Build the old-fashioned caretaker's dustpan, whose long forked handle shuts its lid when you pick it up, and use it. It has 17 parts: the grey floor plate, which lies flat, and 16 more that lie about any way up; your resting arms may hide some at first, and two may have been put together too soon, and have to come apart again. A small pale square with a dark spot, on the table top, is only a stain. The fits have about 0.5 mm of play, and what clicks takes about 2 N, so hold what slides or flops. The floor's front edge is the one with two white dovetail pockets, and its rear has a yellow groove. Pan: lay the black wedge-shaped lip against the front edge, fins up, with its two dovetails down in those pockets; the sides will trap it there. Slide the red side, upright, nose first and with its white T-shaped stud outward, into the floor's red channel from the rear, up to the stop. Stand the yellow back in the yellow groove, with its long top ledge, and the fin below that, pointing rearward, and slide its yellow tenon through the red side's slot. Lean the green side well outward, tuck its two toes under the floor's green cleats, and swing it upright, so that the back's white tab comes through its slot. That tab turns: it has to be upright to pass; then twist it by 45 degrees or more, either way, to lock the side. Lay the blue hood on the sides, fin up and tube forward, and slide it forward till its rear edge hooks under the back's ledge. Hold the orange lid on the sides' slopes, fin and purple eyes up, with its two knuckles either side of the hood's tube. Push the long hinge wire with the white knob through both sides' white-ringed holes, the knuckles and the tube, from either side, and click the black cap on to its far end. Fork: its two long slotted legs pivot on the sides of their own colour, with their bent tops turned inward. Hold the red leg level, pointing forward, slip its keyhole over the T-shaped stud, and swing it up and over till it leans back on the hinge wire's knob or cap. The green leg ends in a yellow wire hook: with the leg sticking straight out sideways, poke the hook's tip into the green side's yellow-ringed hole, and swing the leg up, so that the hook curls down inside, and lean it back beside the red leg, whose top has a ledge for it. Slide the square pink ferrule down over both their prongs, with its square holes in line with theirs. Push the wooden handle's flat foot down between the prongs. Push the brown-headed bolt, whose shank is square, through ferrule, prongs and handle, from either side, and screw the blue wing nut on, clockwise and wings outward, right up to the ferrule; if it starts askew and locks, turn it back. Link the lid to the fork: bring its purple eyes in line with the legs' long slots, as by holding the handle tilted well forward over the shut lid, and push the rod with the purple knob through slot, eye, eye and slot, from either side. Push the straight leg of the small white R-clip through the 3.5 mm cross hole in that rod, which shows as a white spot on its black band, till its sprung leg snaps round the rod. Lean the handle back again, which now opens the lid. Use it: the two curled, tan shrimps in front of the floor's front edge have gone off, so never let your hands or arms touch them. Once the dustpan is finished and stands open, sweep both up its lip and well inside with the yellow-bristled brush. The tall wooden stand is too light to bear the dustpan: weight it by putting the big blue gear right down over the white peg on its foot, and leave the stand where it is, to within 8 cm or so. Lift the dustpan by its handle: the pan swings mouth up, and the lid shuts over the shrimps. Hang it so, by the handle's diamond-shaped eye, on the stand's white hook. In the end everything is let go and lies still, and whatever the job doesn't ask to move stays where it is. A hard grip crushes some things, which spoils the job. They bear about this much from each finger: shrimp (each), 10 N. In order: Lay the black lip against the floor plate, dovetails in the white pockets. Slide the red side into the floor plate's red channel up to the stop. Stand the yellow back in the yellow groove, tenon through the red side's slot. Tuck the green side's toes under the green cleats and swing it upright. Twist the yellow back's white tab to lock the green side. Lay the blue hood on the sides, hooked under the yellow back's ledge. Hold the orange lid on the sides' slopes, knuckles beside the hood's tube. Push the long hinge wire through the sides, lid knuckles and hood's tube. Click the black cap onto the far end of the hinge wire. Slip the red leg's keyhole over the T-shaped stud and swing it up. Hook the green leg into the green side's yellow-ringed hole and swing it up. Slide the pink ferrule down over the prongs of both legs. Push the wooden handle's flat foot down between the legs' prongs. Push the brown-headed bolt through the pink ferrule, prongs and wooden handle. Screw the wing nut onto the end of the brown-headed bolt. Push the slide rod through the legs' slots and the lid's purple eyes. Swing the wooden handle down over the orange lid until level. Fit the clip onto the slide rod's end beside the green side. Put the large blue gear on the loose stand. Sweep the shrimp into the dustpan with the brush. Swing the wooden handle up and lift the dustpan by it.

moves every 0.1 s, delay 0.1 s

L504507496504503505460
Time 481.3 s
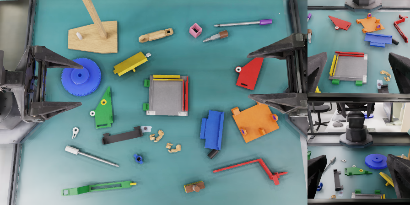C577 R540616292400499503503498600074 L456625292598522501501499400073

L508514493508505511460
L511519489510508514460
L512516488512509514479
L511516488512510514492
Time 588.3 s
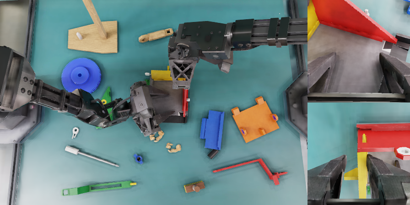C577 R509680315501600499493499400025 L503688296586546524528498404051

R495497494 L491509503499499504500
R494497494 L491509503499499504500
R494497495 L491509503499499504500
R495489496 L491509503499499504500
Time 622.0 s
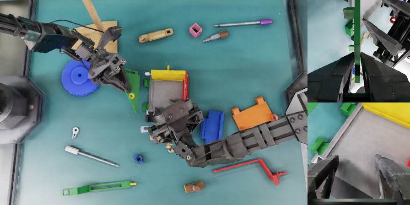C577 R500690293464557574589499545044 L473679302569549447558418500004

R501512501
R502512501
R504511501
R504511500
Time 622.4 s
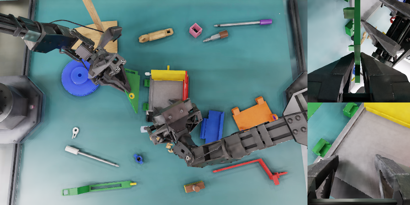C577 R499690293463556574589501545044 L473679302569549447558418500004

R505511501500500497500
R505511501500500497500
R505511501500500497500
R505511501500500497500
R505511501500500497500
R505511500500500497500
R505511501499500497500
R505511501499500497500
R505511501499500497500
R505511500500500497500
R505511500500500497500 L505502499
R505511501499500497500 L509504499500499499497
R505511500499500497500 L511504500
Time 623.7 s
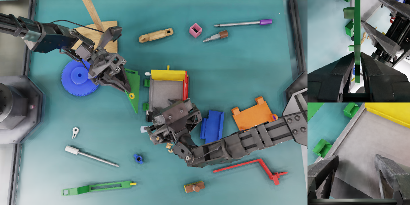C577 R499690293462556574589501545044 L473680302570549447558418501004

R505511500500500497500 L512504499
R505511500500500497500 L512503500501501498497
R506511500500500496500 L511503499
R505511501500500496500 L511502499
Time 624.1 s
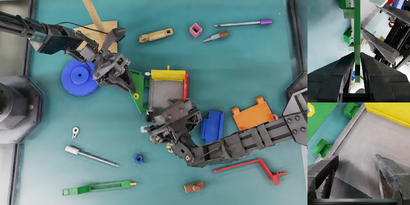C577 R499690293462556574589501545044 L477681302571548448557418501004

R505511501499500497500 L510502499501500499497
R506511500500500497500 L508501499
R505511500500500497500 L505500499
R506511501500500496500 L504499499
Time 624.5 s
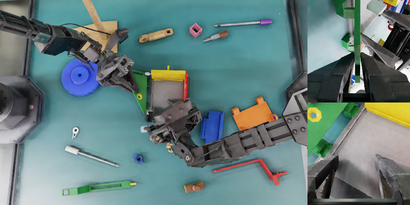C577 R499690293462556574589501545044 L478682302571548448556417501004

R506511501500500496500 L504499500
R506511500500500497500 L503499500
R506511500500500497500 L503499499
R506511500500500496500 L502500500
R505511500500500496500
R505511500500500497500
